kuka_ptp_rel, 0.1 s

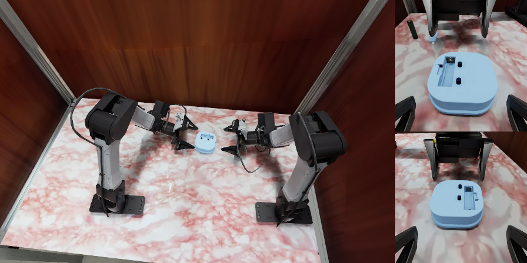R joints 12 104 34 21 -63 -47, 285 -98 60, 11 93 -35, 99 -12 1, 97. L joints -19 117 51 7 66 55, 297 42 46, -10 -93 -34, -99 10 2, 97. Camera -190 -4 849, 54 3 -84, 5 -100 0

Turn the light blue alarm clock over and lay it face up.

R: PTP_REL {A1 0.74, A2 0.61, A3 0.00, A4 1.64, A5 0.49, A6 0.90}
R: GRIP(97.8)
L: GRIP(98.1)
